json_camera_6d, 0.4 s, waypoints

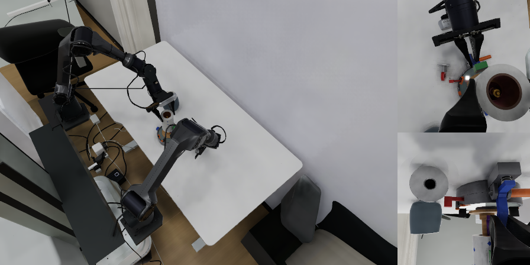R -93 18 1220, -69 -8 72, -55 70 -45, 9. L -143 -75 1140, 33 81 48, -78 52 -35, 58. Camera 1095, 0 -55 -84
{"right": {"position": [-0.093, 0.018, 1.220], "rotation": [0.469, 0.708, 0.528, -0.548, 0.702, -0.454], "gripper": 0.009}, "left": {"position": [-0.143, -0.075, 1.140], "rotation": [0.539, 0.258, -0.802, -0.777, 0.520, -0.355], "gripper": 0.058}}

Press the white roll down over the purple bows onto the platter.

{"right": {"position": [-0.093, 0.018, 1.220], "rotation": [0.469, 0.707, 0.528, -0.548, 0.703, -0.453], "gripper": 0.000}, "left": {"position": [-0.148, -0.060, 1.168], "rotation": [0.545, 0.286, -0.788, -0.782, 0.511, -0.355], "gripper": 0.018}}
